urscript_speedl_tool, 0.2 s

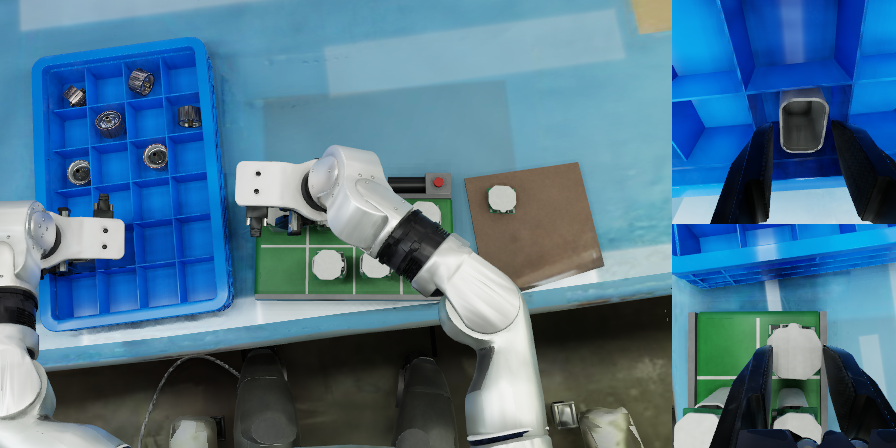R -94 763 170, -50 87 0, 2 1 100, 33. L -373 812 122, -10 99 0, 4 0 -100, 37. Camera 859, -3 98 19, 100 3 0

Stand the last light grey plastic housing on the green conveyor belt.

speedl(in_tool([0.002, 0.000, 0.003, 0.01, -0.05, -0.01]), a=5) # right
rq_move(176) # right
speedl(in_tool([0.000, 0.000, 0.000, 0.00, 0.00, 0.01]), a=5) # left
rq_move(144) # left
